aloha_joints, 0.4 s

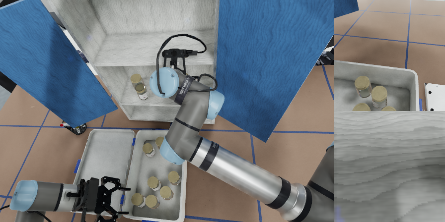R joints 41 -41 96 -89 79 64, 668 -99 315, 66 -3 -75, -5 -100 0, 72. L joints -11 -99 -121 -142 -94 -5, 218 75 213, 9 -70 -71, -99 -13 0, 71. Camera 149 -198 923, 51 20 -84, 10 -98 -18
[-0.192, -1.722, -2.107, -2.472, -1.641, -0.087, 0.81, 0.715, -0.724, 1.675, -1.554, 1.376, 1.118, 0.82]

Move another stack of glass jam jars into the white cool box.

[-0.192, -1.722, -2.107, -2.471, -1.641, -0.087, 0.82, 0.726, -0.716, 1.622, -1.505, 1.379, 1.111, 0.36]
